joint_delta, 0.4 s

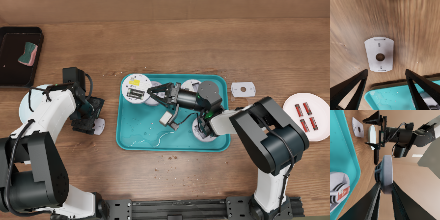R joints 28 120 46 72 -46 -98, 355 78 146, 28 96 -2, -12 5 99, 23. L joints 7 101 60 -47 0 -68, 301 285 43, 3 0 -100, 97 -26 3, 77. Camera 63 35 809, 33 0 -94, -3 -100 -1

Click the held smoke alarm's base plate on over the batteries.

R500500500500500500477 L498522469531495485501
